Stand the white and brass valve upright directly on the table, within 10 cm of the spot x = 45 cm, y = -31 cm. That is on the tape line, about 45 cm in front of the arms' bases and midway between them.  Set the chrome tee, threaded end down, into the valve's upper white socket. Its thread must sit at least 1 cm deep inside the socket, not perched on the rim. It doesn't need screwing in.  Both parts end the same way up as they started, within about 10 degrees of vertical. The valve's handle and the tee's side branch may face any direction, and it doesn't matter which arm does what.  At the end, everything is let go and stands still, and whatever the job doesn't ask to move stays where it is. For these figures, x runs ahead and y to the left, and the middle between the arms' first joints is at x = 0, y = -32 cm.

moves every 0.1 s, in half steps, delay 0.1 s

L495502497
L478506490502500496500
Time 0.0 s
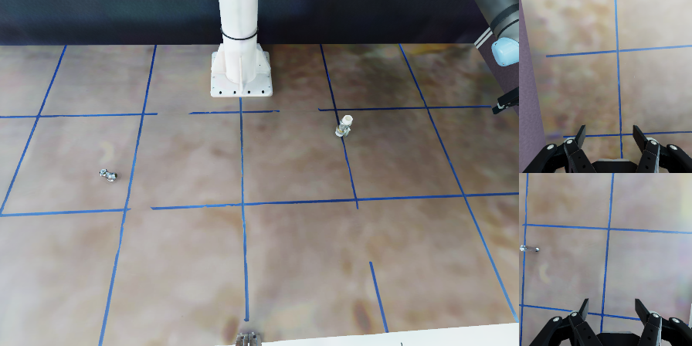C566 R284655356504600503401505489088 L704651375504599510400503503088

L450512479501502494500
L415520467501504489500
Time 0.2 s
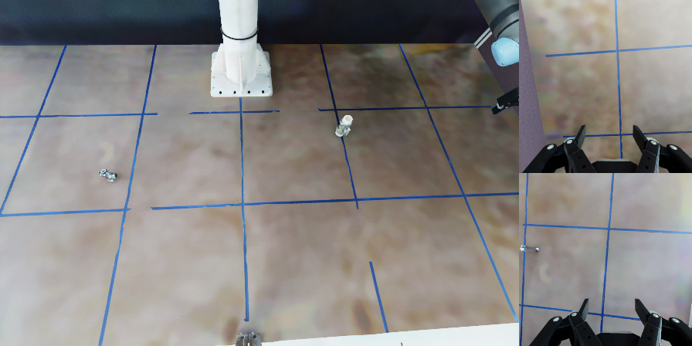C566 R284655356504600503401505489088 L703651375504599511400504503088

L375528457501504487500
L337538452500506484500
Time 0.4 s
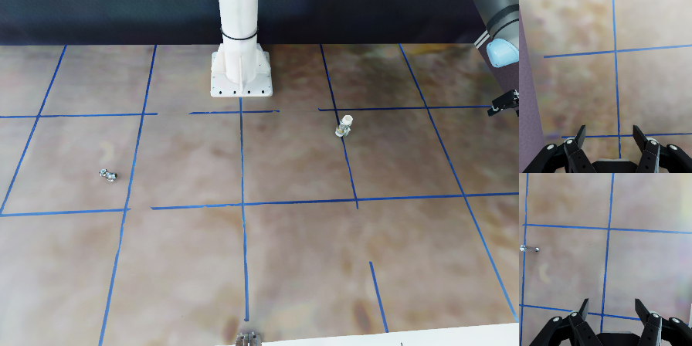C566 R284655356504600503401505489088 L698653373507599511400506504088

L298546453497506485500
L263554461494506485500
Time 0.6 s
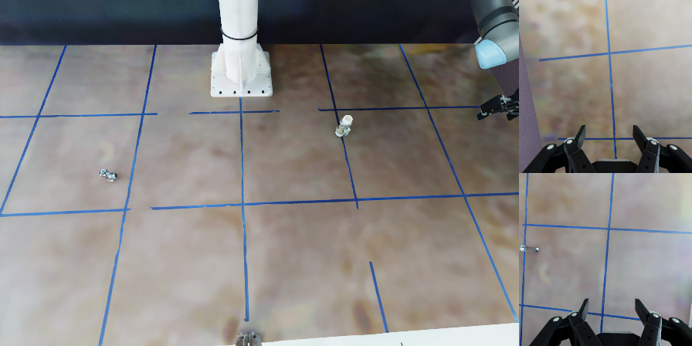C566 R284655356504600503401505489088 L690654370509599511401509504088

L233560475491506488500
L287546486492504493500
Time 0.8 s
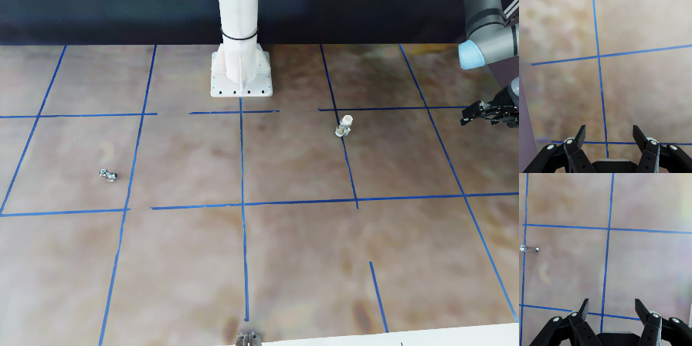C566 R284655356504600503401505489088 L677657368513599510401512506088

L268546503490504497500
L252546519489504503500
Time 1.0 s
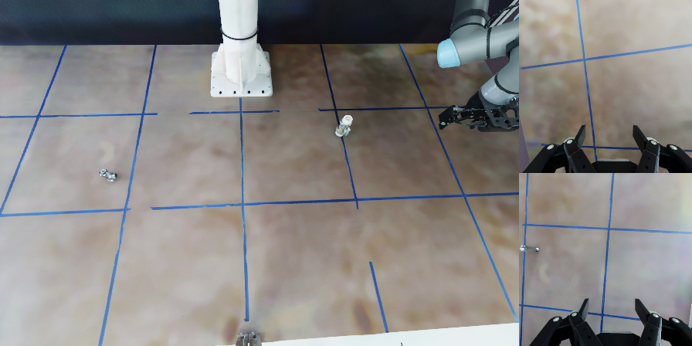C566 R284655356504600503401505489088 L663661366515598509401515506088

L300534520492502502500
L276534539490502506500
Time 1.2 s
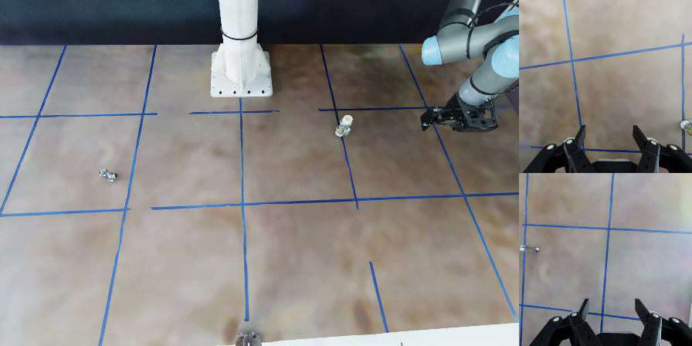C566 R284655356504600503401505489088 L649664367515599507401515507088

L262532556490500510500
L242528575490498515500
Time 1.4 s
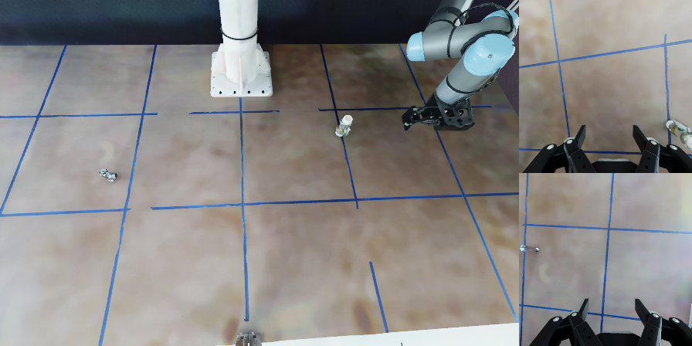C566 R284655356504600503401505489088 L636666369515599505401514507088

L295520566492498514500
L298514576493496517500
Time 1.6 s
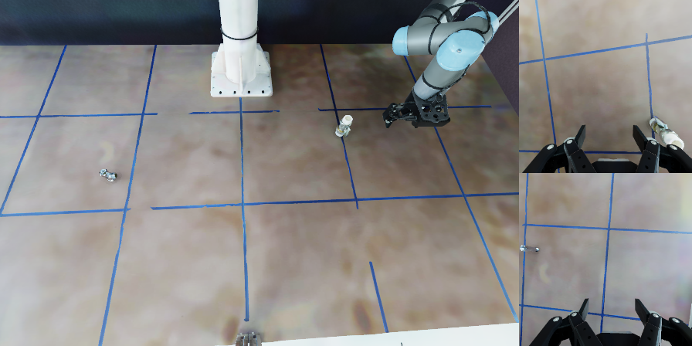C566 R284655356504600503401505489088 L622668373512599503401512507088

L312508581495496518500
L320502583497494519500
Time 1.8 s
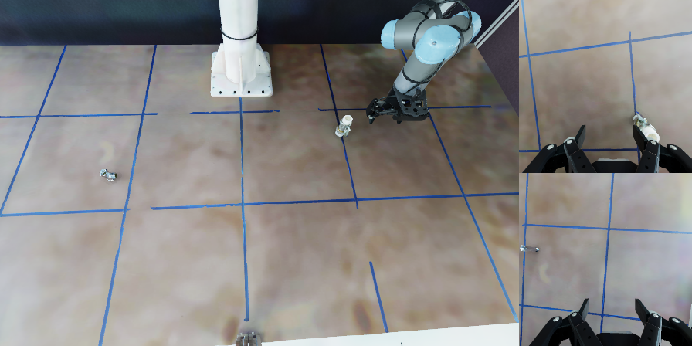C566 R284655356504600503401505489088 L607669378508600501400508505088

L340498579498494517500
L376496564499496515500
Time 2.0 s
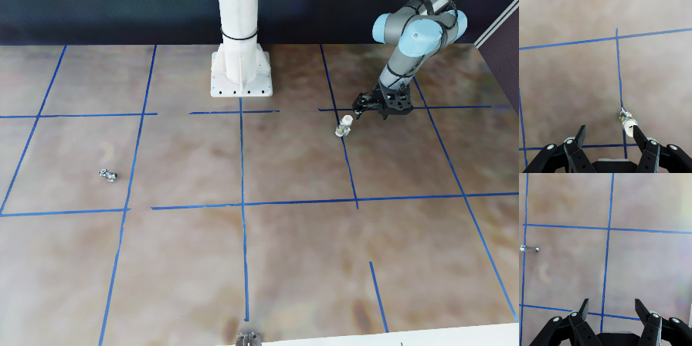C566 R284655356504600503401505489088 L599669382505600500400505504088

L419496544499498511500
L452496526499498506500
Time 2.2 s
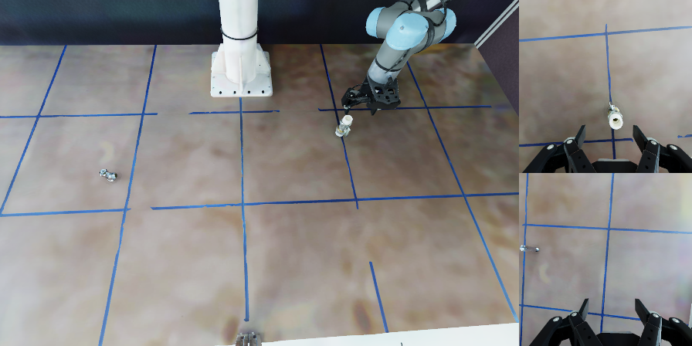C566 R284655356504600503401505489088 L591669386502600500400502503088

L474498513
L485498506
